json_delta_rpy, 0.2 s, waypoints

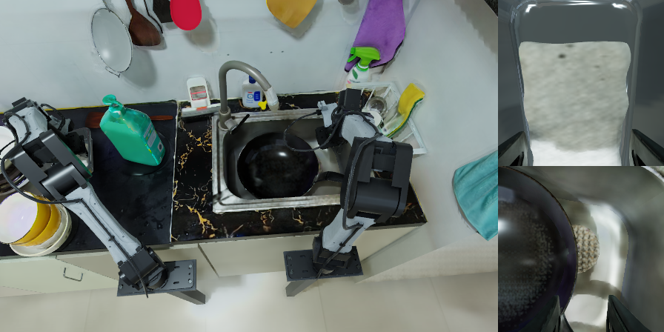R 372 -304 247, 43 1 -90, 17 -98 7, 32. L 399 524 208, 10 2 -99, 22 -98 0, 68. Camera -139 -17 1021, 49 -3 -87, -8 -100 -1

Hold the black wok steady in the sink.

{"right": {"position": {"x": 0.1, "y": 0.0, "z": 0.0}, "rotation": {"roll": 0.0, "pitch": -0.1, "yaw": 0.0}}, "left": {"position": {"x": -8.3, "y": -3.0, "z": 66.7}, "rotation": {"roll": 1.4, "pitch": -7.7, "yaw": -0.2}}}
